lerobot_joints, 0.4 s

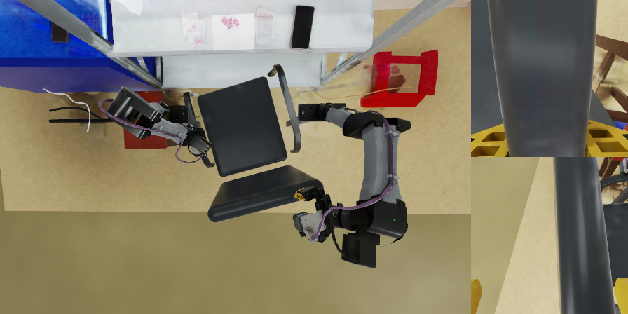R joints 167 107 129 -91 32 57, -349 -187 248, -18 58 -79, 97 24 -5, 93. L joints -127 95 22 -18 1 38, -104 228 -144, -1 2 -100, -26 97 2, 31. Camera -123 -5 866, -8 4 -100, -1 -100 -4
{"right_j1.pos": 166.5, "right_j2.pos": 106.9, "right_j3.pos": 129.1, "right_j4.pos": -90.7, "right_j5.pos": 31.5, "right_j6.pos": 57.2, "right_grip.pos": 100, "left_j1.pos": -127.2, "left_j2.pos": 95.0, "left_j3.pos": 22.1, "left_j4.pos": -18.0, "left_j5.pos": 1.2, "left_j6.pos": 37.8, "left_grip.pos": 33}

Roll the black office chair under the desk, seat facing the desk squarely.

{"right_j1.pos": 158.9, "right_j2.pos": 103.8, "right_j3.pos": 126.1, "right_j4.pos": -90.6, "right_j5.pos": 21.2, "right_j6.pos": 48.6, "right_grip.pos": 100, "left_j1.pos": -127.0, "left_j2.pos": 95.0, "left_j3.pos": 22.1, "left_j4.pos": -18.0, "left_j5.pos": 1.2, "left_j6.pos": 38.0, "left_grip.pos": 76}
